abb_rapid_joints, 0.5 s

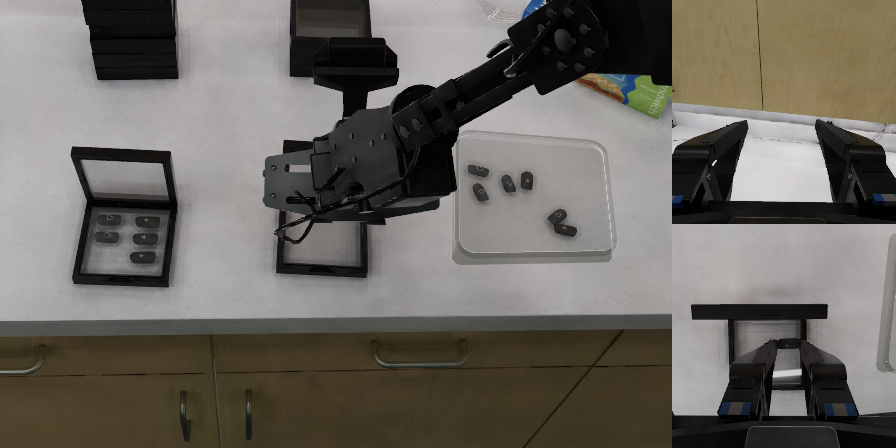R joints 26 40 21 -67 20 98, 435 -164 46, 44 -16 -88, -21 -97 7, 21. L joints 5 -57 66 1 -16 0, 292 313 487, 99 7 10, 7 -100 -2, 65. Camera 1 0 701, 53 -19 -83, -21 -97 9
T_ROB_R: MoveAbsJ [25.7,39.9,21.3,-66.9,20.5,97.6], vmax, fine, tool0;
T_ROB_R: g_MoveTo 21.0;
T_ROB_L: MoveAbsJ [4.7,-57.0,65.7,0.8,-15.7,0.3], vmax, fine, tool0;
T_ROB_L: g_MoveTo 65.2;

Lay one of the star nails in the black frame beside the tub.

T_ROB_R: MoveAbsJ [25.8,41.8,20.1,-69.3,20.3,99.7], vmax, fine, tool0;
T_ROB_R: g_MoveTo 16.4;
